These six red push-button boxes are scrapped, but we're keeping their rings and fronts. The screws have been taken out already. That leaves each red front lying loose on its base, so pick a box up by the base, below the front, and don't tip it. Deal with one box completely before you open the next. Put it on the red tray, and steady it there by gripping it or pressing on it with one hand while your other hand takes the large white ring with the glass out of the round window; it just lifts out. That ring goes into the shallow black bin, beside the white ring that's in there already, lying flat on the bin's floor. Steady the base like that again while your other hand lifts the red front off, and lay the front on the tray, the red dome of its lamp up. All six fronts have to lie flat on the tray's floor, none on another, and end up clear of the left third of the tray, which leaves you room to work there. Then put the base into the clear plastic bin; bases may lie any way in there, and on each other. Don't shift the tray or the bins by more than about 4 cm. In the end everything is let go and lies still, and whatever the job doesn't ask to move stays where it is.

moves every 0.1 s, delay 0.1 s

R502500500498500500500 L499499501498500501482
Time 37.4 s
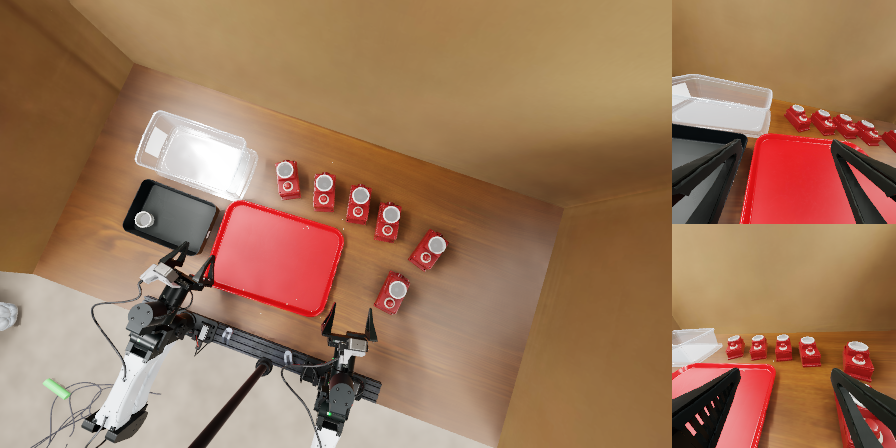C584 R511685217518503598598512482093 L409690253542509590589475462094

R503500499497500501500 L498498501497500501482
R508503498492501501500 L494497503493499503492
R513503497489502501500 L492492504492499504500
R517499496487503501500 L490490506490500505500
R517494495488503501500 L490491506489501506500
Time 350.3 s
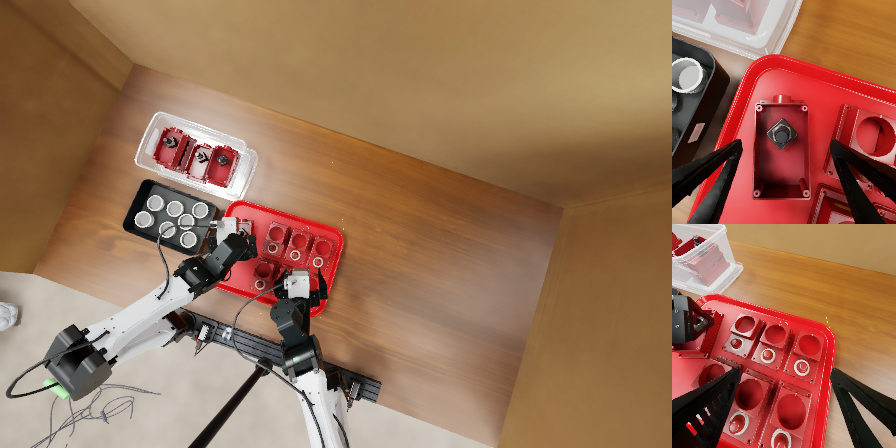C584 R476701239499565576600500501093 L425722263499587549600500503092

L499514501
L499510500
L498507498
L499502500500500500460
L500500500500500500460
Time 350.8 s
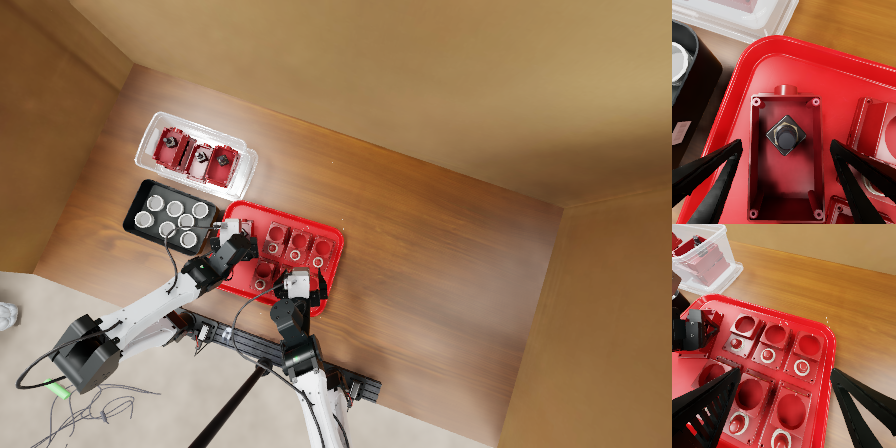C584 R476701239499565576600500501093 L424727263498587549600501503083

L500501500500500500460
L500501500500500500460
L500501500500500500460
L500501500500500500460
hold
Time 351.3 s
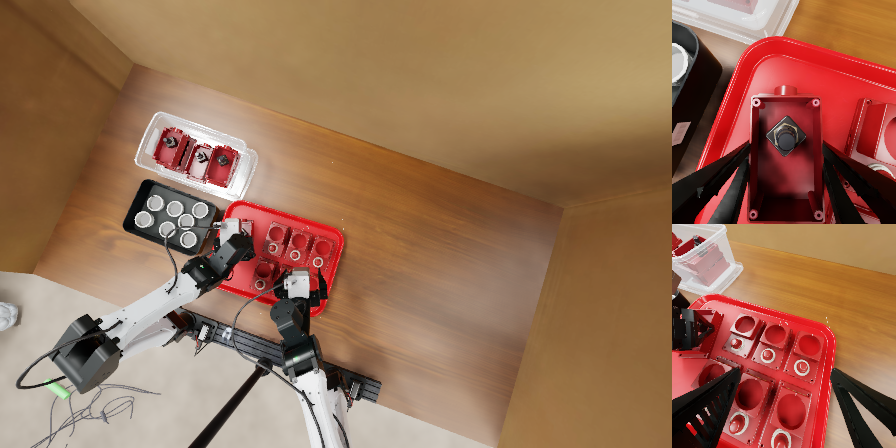C584 R476701239499565576600500501093 L424727263498587549600500503067

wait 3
L503487503502500498490
L507474507504500496490
L506460507504500496490
L507446508505500495490
L511433511507500493490
L511427511507500493490
L511426509506501492490
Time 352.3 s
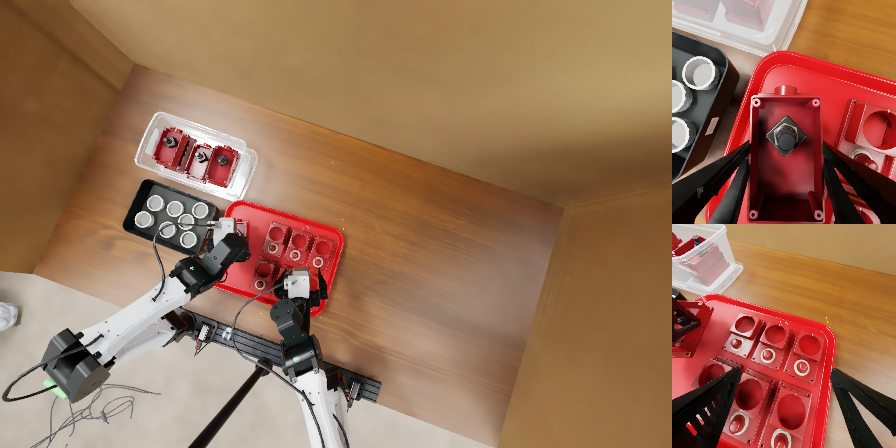C584 R476701239499565576600500501093 L423716262496588547600503503067

L511426507505502491490
L506434517504503492490
L500442526504504494490
L493455534505506495490
L492466537505509496490
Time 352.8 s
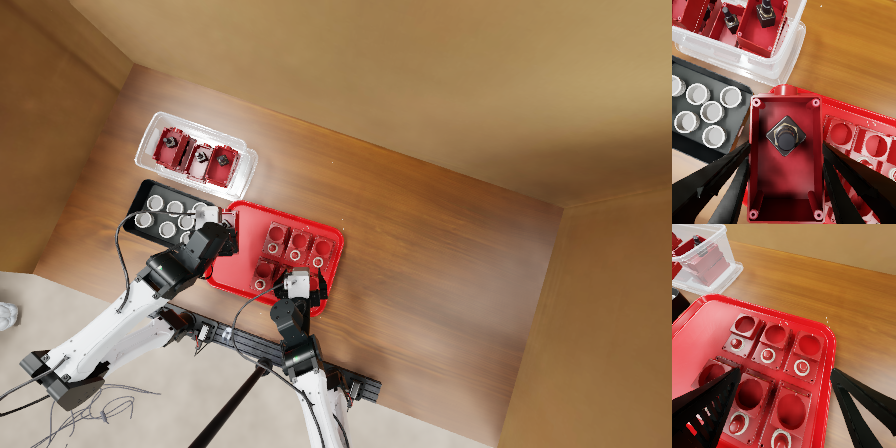C584 R476701239499565576600500501093 L422695268499587549600500503067

L495477530504510497490
L496479531505511496490
L495479533506512496490
L495478532506511496490
L494478532505512497490
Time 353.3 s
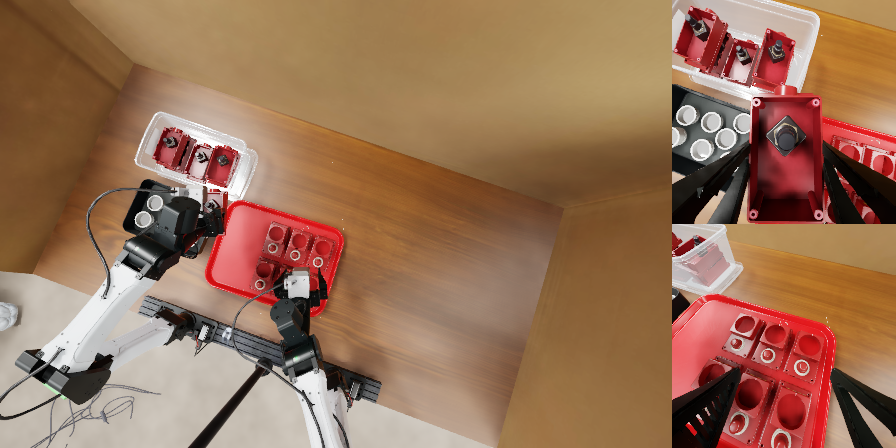C584 R476701239499565576600500501093 L414691281502585552600499498067

L494477535506513496490
L494476537507512496490
L493476538507513496490
L494476539507513496490
L493475541508513496490
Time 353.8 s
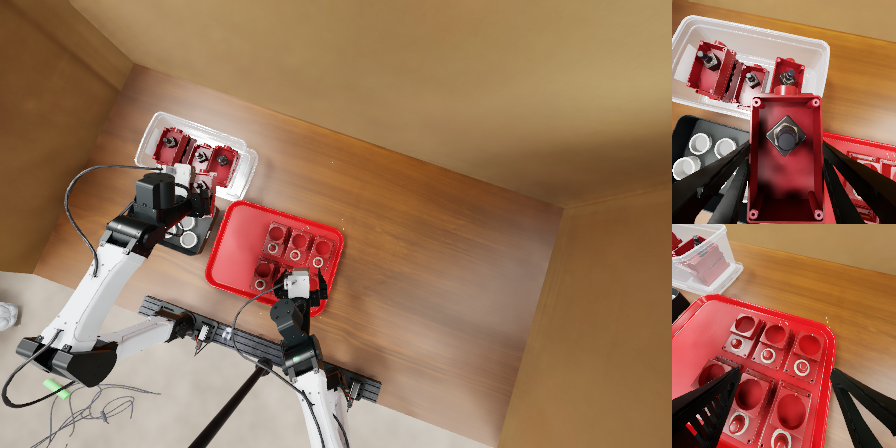C584 R476701239499565576600500501093 L406690295506584554599500490067

L493475540508514496490
L492474541508514496490
L493473540508514496490
L493474541508514496490
L492476540508514496490
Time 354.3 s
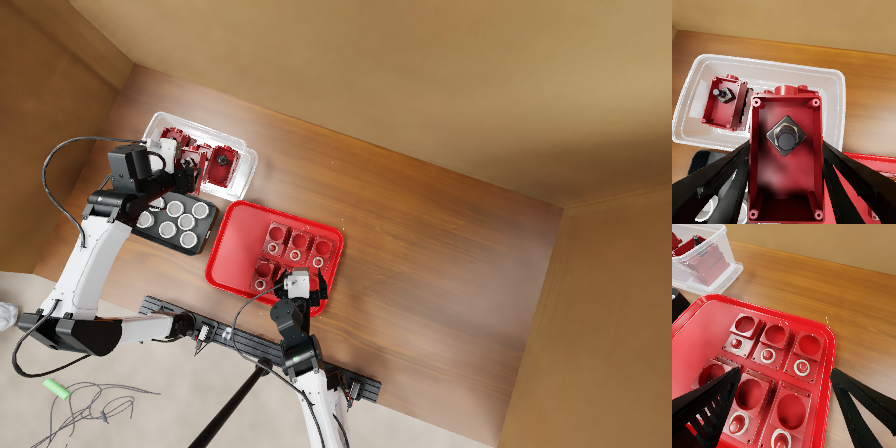C584 R476701239499565576600500501093 L397687311511581557598500480067

L495478532507512496490
L496488530507511496490
L497494532507511496490
L499494528507510497490
L502504518506508497490
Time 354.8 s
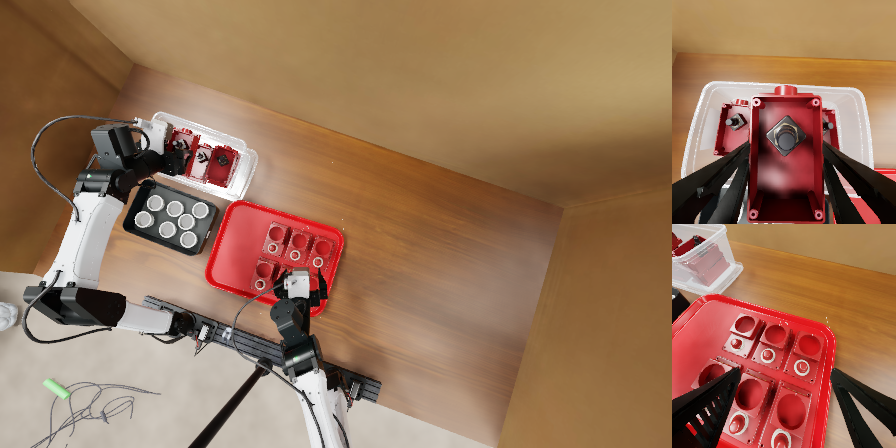C584 R476701239499565576600500501093 L390690324517579558596500472067

L506510510505506497490
L508520504503505496490
L507524498499504496490
L506524497498504496490
L506518498500503496490
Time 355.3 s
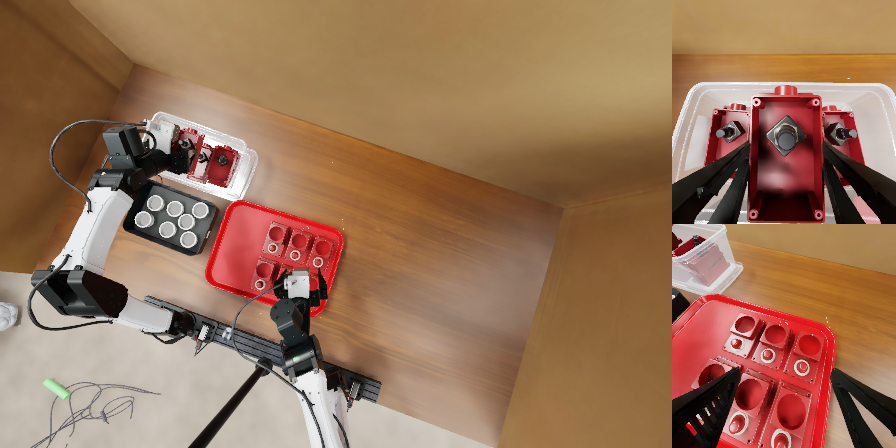C584 R476701239499565576600500501093 L389700327518578560595502469067

L507514499501503496490
L508513499500503496490
L508510499500503496490
L507506500501503496490
L507501500501503496490
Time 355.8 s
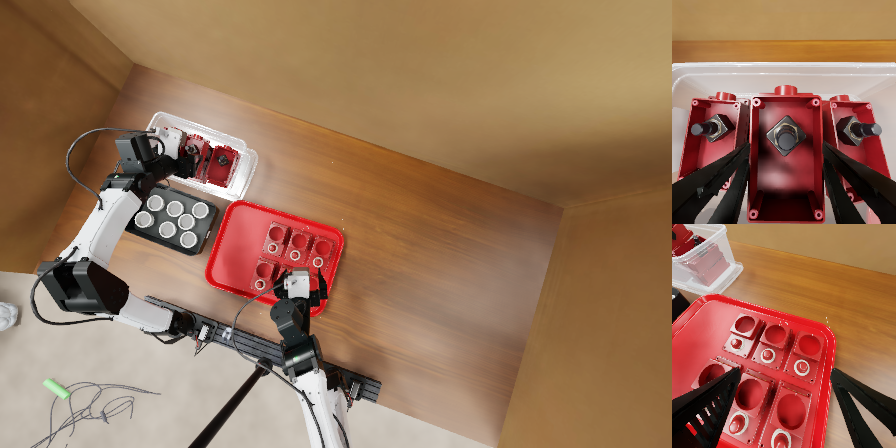C584 R476701239499565576600500501093 L389708326518579559595501469067

L507500501501503496490
L506500501501503497490
L505503501501502497490
L504504501501502498490
L504502501501502498490
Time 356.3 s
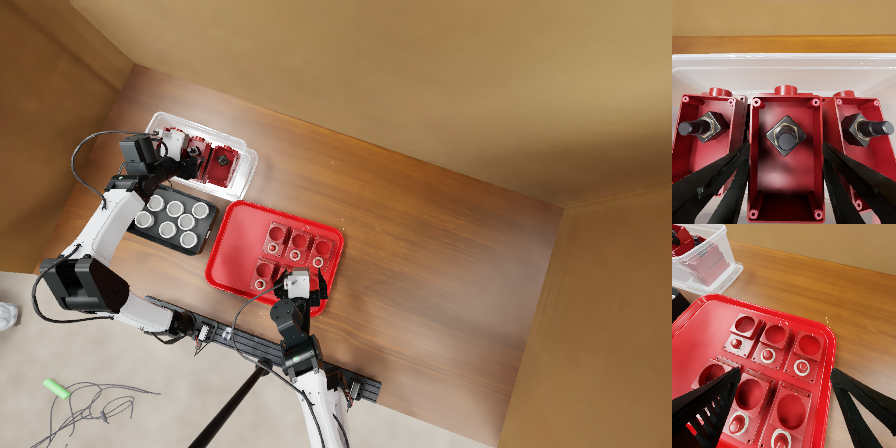C584 R476701239499565576600500501093 L389711326518579559595501469067

L504498501501502498490
L504495502502502498490
L504494502502502498490
L504494502502502498490
L504494502501502497490
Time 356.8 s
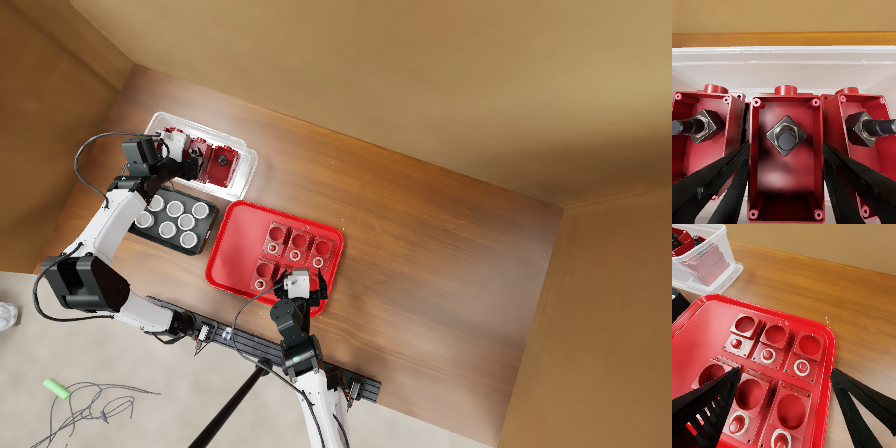C584 R476701239499565576600500501093 L389712326518579559595501469067

L504494502501502497490
L504493502501502498490
L504493502502502497490
L505493502502502497490
L505493502502502497490
L505493501501502497490
L505493501501502497490
L505493502501502497490
L505493502501502497490
L505493502502502497490
L505493502502502497490
L505493501501502497490
L505493501501502497490
L505492502501502497490
L505493502501502497490
L505492502501502497490
L505492502501502497490
L505492502502502497490
L505492502502502497490
L505493502501502497490
L505493502501502497514
L505492502502502497512
L505492502502502497510
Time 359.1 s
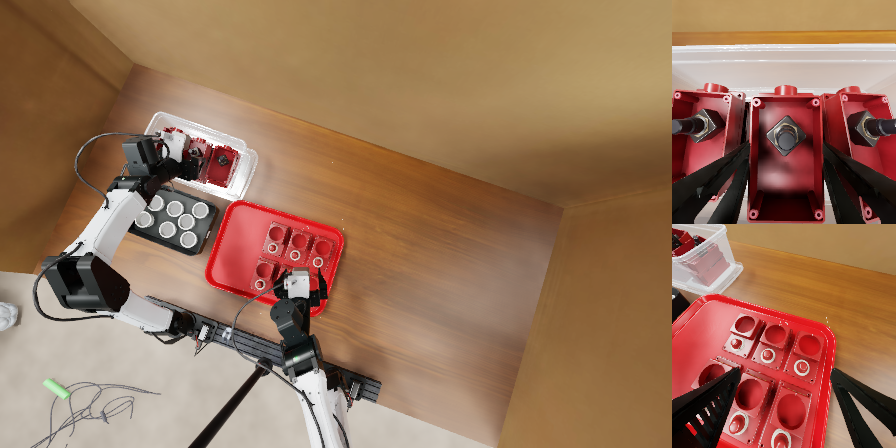C584 R476701239499565576600500501093 L389713326518579559595501469072

L505492502501502497500
L505493501501502497500
L505493501501502497500
L505493501501502497500
L505493501501502497500
L505475504504502498500
L505456507507502498500
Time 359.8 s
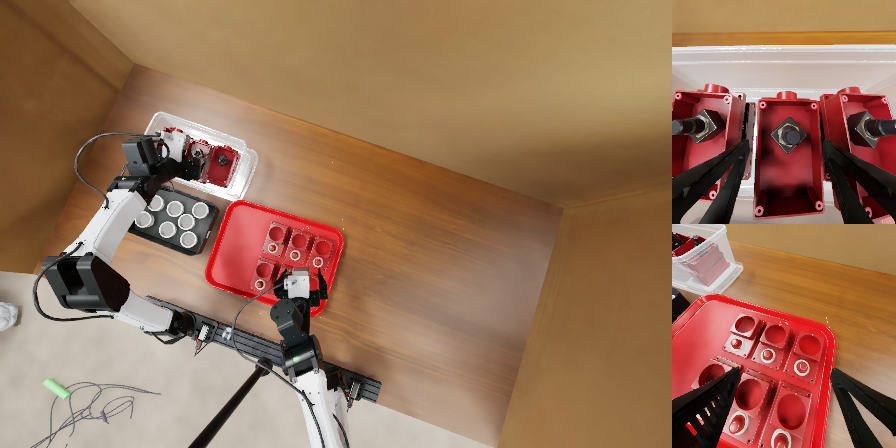C584 R476701239499565576600500501093 L389713326518579559595501469078

L505441508508502498500
L505426509509502498500
L504427495508502498500
L504434483507502498500
L504444471507502497516
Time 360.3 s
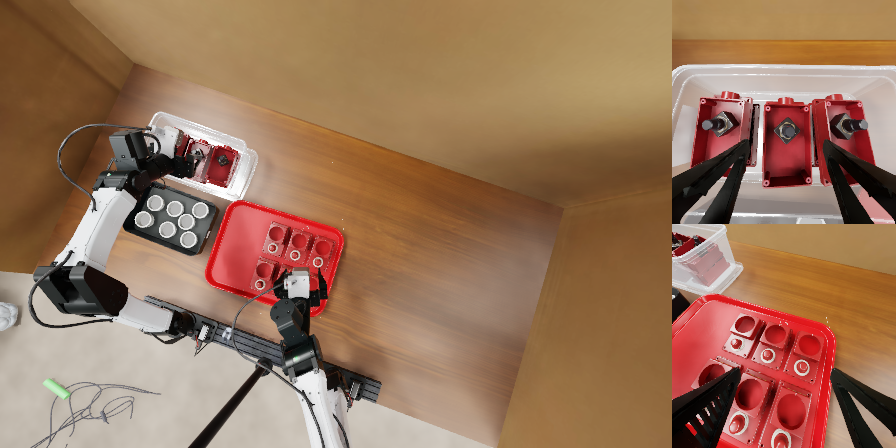C584 R476701239499565576600500501093 L389702324518580557595501469078

L505452465506502497516
L505467472504503497508
L504475473504502497500
L503481472503502497500
L503480471503502498500
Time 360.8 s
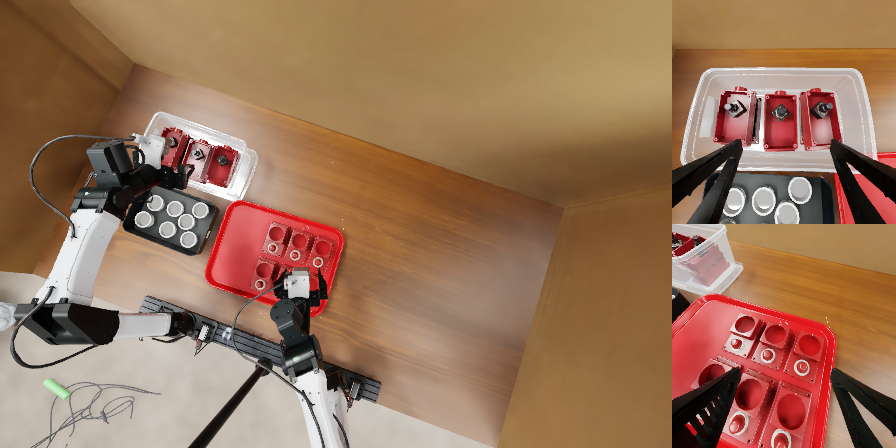C584 R476701239499565576600500501093 L389691313518579559595501469092

L503476476504502498500
L503478478504502498500
L503482481503502498500
L504484483502502498500
L504484486503502498500
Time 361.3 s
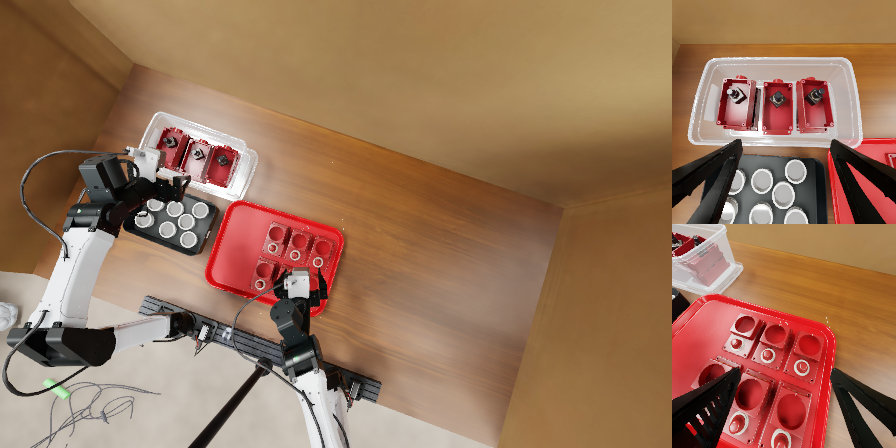C584 R476701239499565576600500501093 L388688305518578560595501469092

L504485488503502498500
L504489490502502498500
L504492491501502498500
L503495491501502498500
L503493492501502498500
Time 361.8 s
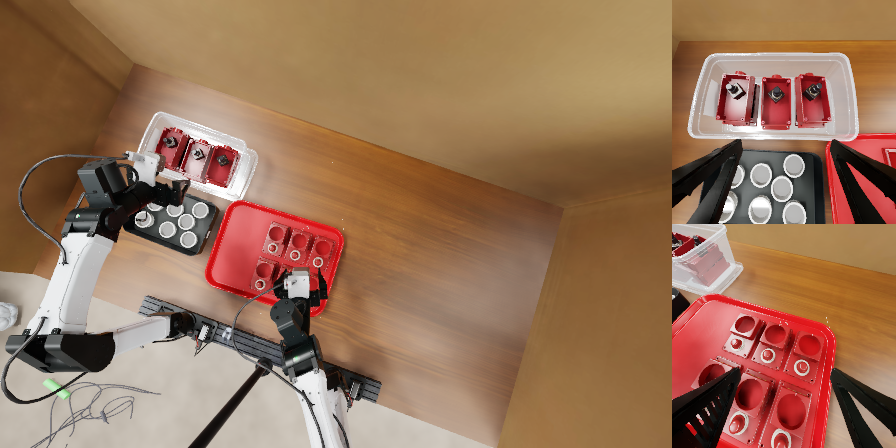C584 R476701239499565576600500501093 L388689303518579559595501469092

L504490494502502498500
L505487496503502498500
L505487496503502498500
L505487496503502498500
L505487496503502497500
L505487496503502498500
L504488496503502498500
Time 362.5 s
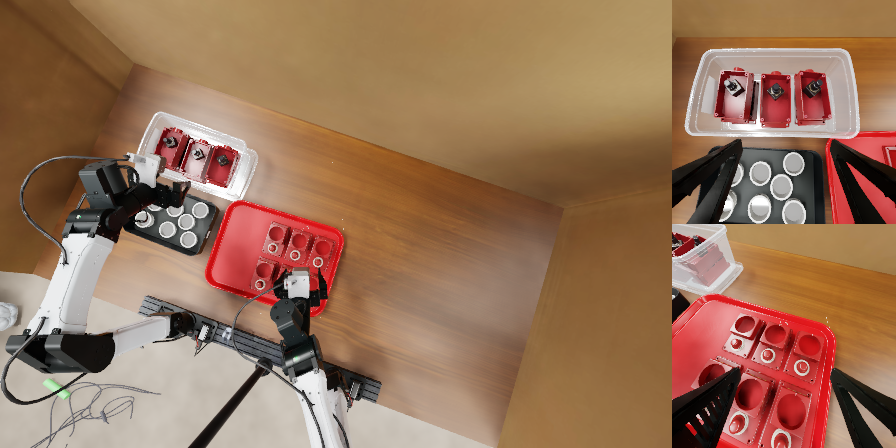C584 R476701239499565576600500501093 L388689302518579558595501469092

L503491496502502498500
L504492496502502498500
L503492497
L503492497
L503491497
L503491497
L503491497
L503491497
L503491497
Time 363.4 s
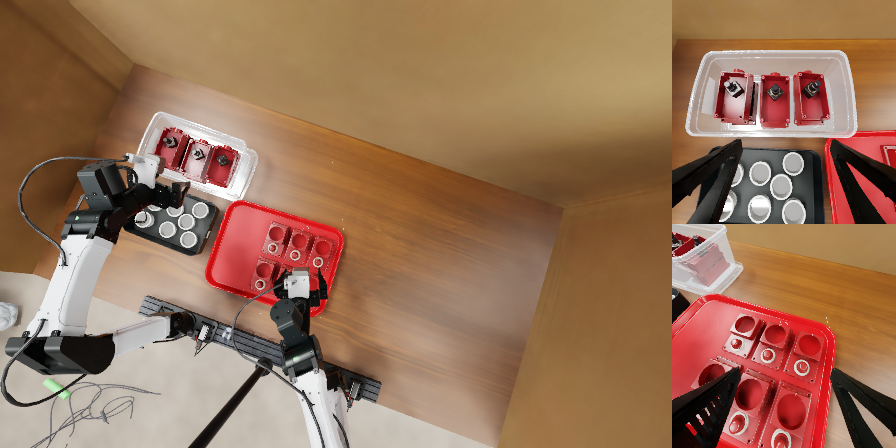C584 R476701239499565576600500501093 L388689302519579559595501469092

L503493498
L502497499
hold
hold
hold
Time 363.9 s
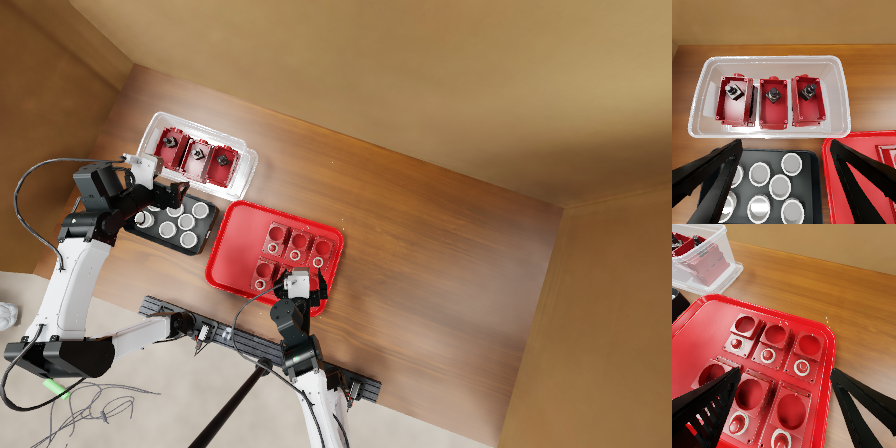C584 R476701239499565576600500501093 L389686301521577560595500468092

hold
hold
hold
hold
hold
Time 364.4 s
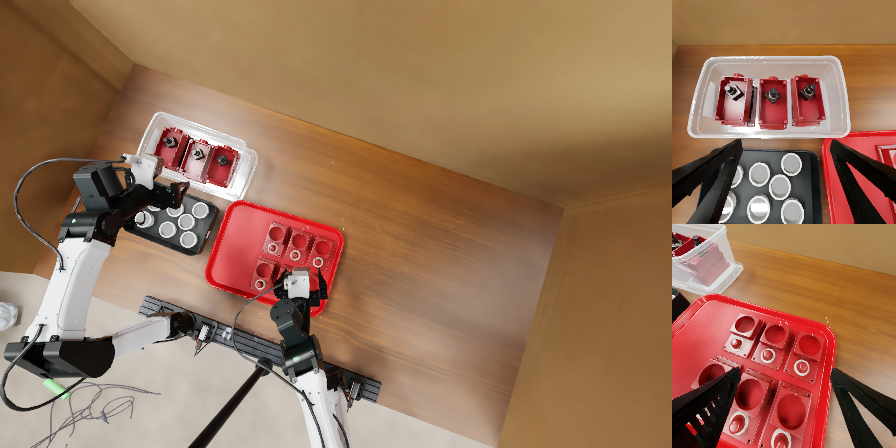C584 R476701239499565576600500501093 L389686301521577560595500467092

hold
hold
hold
hold
hold
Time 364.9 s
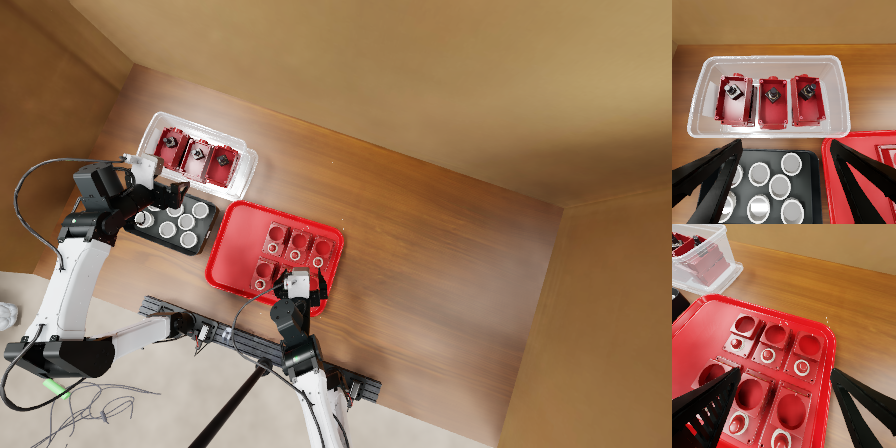C584 R476701239499565576600500501093 L389686301521577560595500467092

done
